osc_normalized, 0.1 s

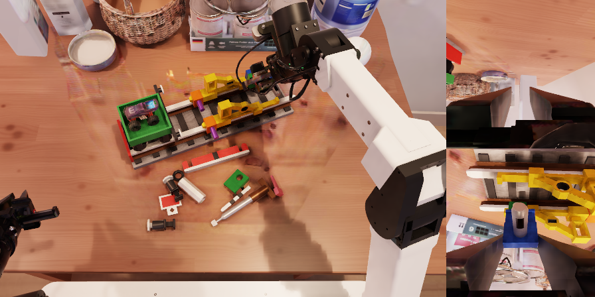R 490 -112 156, 46 18 -87, -41 91 -3, 36. L 206 349 150, 79 19 -59, -24 97 -1, 21. Camera 3 -4 784, 45 -2 -90, 2 -100 3

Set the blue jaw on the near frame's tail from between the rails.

[0.027, -0.019, -0.074, -0.002, -0.006, -0.002, 0.46, 0.000, 0.000, 0.000, 0.000, 0.000, 0.000, 0.54]
